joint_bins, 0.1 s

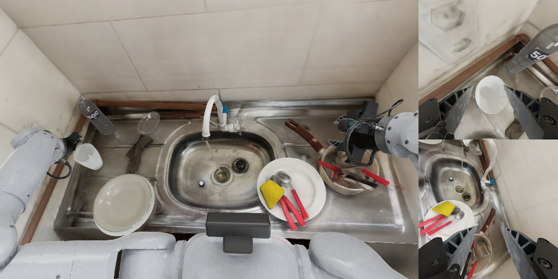R joints -52 49 77 -126 75 21 54, 313 -243 330, 53 30 -80, 84 -31 44, 43. L joints 82 37 -53 -95 -159 27 26, 360 607 148, 41 32 -86, 73 -67 10, 60. Camera 1 -2 882, 47 12 -88, 4 -99 -11

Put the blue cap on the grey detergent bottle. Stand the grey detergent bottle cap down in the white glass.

110 126 142 129 115 114 128 129 129 128 122 113 139 103 135 254
